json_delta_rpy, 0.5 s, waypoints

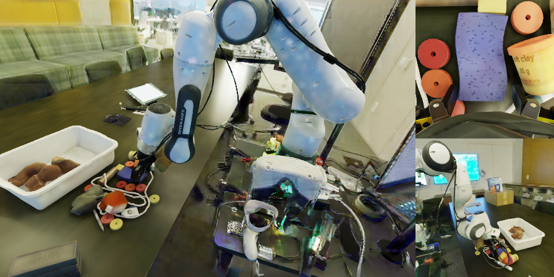R 547 101 17, 25 -2 -97, -1 -100 2, 74. Camera 181 650 622, 17 -84 -52, -95 -28 14

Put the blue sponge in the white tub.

{"arm": {"position": {"x": 3.3, "y": 2.7, "z": -9.1}, "rotation": {"roll": 1.0, "pitch": -0.5, "yaw": -0.5}, "grip": 0.38}}
